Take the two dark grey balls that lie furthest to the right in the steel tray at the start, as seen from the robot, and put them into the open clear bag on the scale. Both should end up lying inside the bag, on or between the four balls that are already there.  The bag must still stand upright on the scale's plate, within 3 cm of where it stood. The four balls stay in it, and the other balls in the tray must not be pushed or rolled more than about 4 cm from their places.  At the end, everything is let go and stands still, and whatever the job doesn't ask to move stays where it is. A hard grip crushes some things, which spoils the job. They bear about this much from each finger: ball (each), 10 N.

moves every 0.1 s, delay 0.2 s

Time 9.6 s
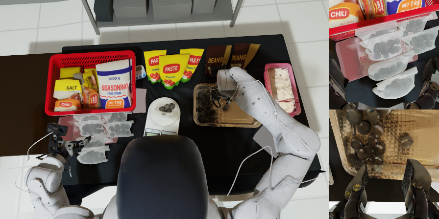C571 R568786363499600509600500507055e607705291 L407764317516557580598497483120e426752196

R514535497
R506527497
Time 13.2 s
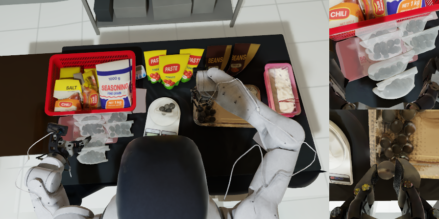C571 R538784360500600507600499506025e592706300 L407764317516557580598497483120e426752196

R441500495499499501500
R441500495
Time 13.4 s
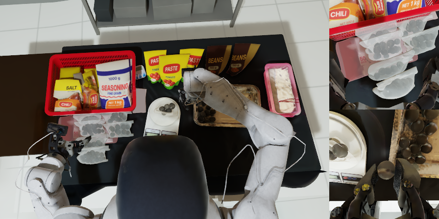C571 R526784359501600506600499506025e583707303 L407764317516557580598497483120e426752196

R446500496499500500500
R450500496
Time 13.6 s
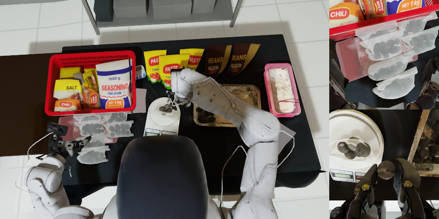C571 R514785359500600505600500506025e574708305 L407764317516557580598497483120e426752196

R464500497
R474500497
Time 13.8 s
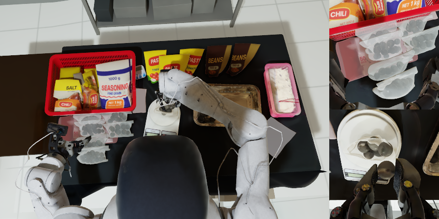C571 R504785358500600505600499506025e566708306 L407764317516557580598497483120e426752196

R487500499e486493501
R495500499e494493501
